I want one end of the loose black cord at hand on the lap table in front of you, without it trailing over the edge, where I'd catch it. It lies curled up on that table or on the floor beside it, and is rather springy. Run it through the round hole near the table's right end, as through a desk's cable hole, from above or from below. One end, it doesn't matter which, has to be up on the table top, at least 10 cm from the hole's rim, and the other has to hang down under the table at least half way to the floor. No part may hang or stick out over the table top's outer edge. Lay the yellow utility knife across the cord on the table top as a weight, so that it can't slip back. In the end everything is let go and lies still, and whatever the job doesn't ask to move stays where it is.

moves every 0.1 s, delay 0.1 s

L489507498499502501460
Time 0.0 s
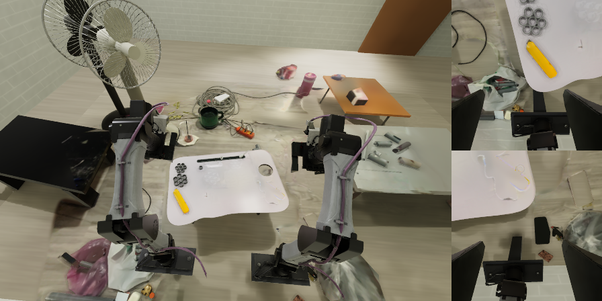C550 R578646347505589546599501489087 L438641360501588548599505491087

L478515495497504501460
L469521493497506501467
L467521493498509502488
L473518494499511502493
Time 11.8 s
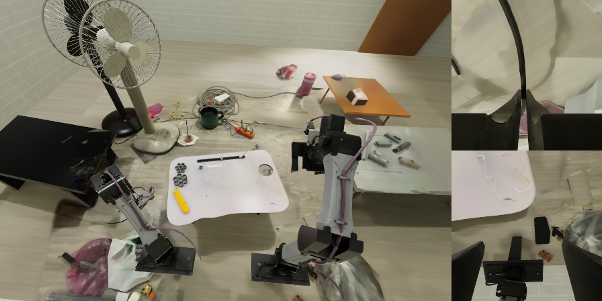C550 R578646347505589546599501489087 L372759352491599506572511431005

L498422503510484507495
L498421503510484508495
L499421503511484508495
L500421502511484508495
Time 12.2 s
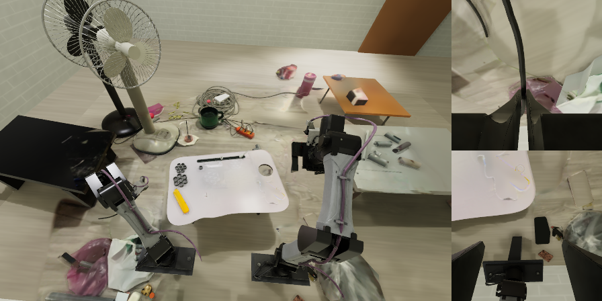C550 R578646347505589546599501489087 L369736354482597514579523443005

L501422501511485508495
L501423500511485508495
L500423502512485508495
L499420504513485508495
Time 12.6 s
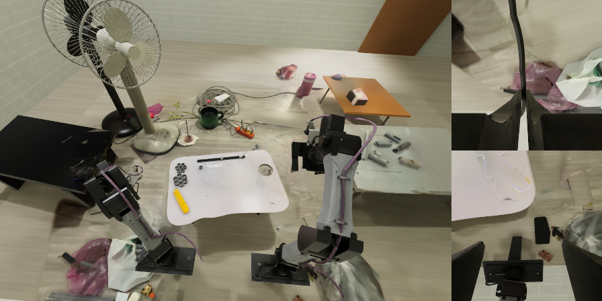C550 R578646347505589546599501489087 L370715353476595520584531455005

L496418508515486509495
L496417508516486510495
L499418507515487509495
L502418506515487508495
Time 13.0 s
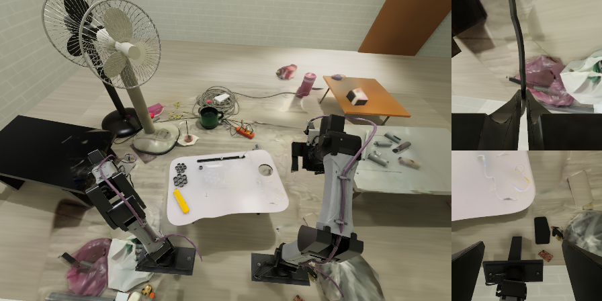C550 R578646347505589546599501489087 L369694356468590528586540469005

L502425506515488508495
L502432504514489507495
L503452500510492505495
L503468497507494504495
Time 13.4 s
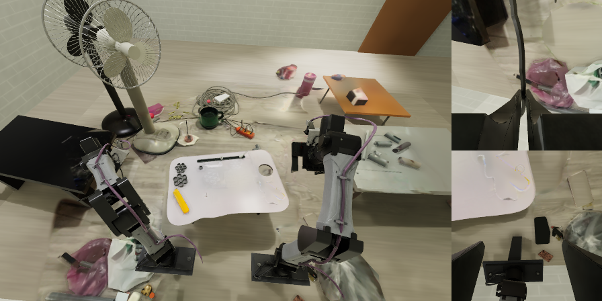C550 R578646347505589546599501489087 L369677359462585536586547481005

L503478495504496503495
L503479495503496503495
L503479495503497503495
L502479496504497504495
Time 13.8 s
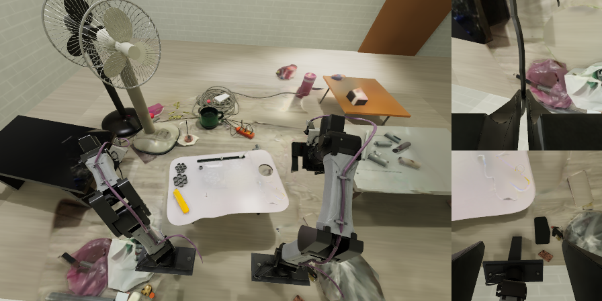C550 R578646347505589546599501489087 L369676358462585535587546482005

L501481497504498504495
L501486498503498503495
L501495499
hold
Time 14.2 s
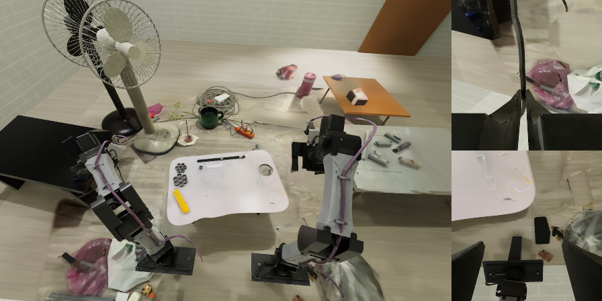C550 R578646347505589546599501489087 L370671357458583537585550486005

hold
hold
hold
hold
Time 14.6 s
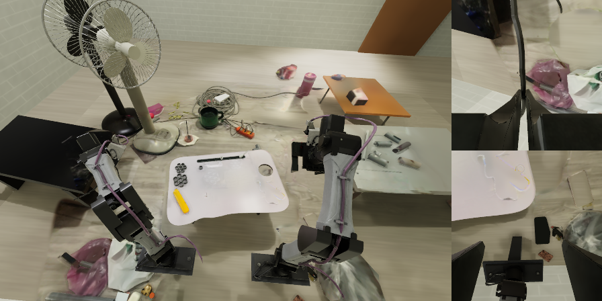C550 R578646347505589546599501489087 L370671357458583537585550486005

hold
hold
hold
hold
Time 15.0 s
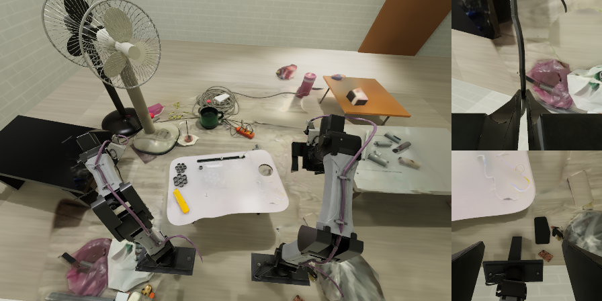C550 R578646347505589546599501489087 L370671357458583537585550486005

R508500503503501502500 L502490501502499500495
R516501507506502505500 L504477503504498501495
R522501510509502507500 L505463506507497502495
R520501511510499509500 L505450509510497504495
R514499509509497509500 L504453507510496503495
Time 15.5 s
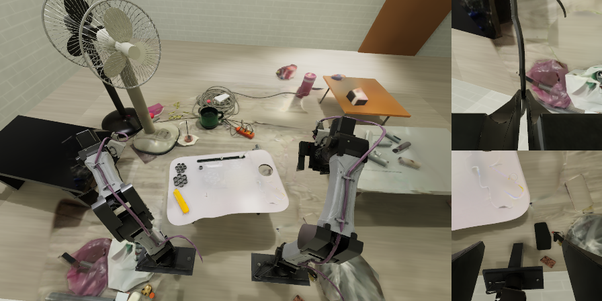C550 R587647349505586552598505482087 L372663358457581540585551489005

R512499510510497509500 L506455507510496503495
R514500513511497509500 L508457507510496502495
R516501514511497510500 L511456508510497502495
R517501514511497511500 L513453509511497502495
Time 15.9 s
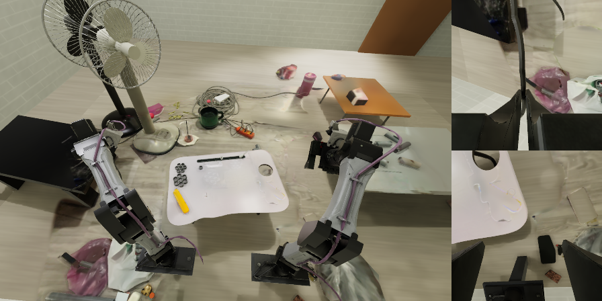C550 R595647352501580560597514480087 L374650361454576546585553496005

R517501515512497511500 L515453509512498502495
R517501515512497511500 L515455509512498501495
R515500514512497511500 L519457509512499500495
R514500514512497511500 L522459510512500500495
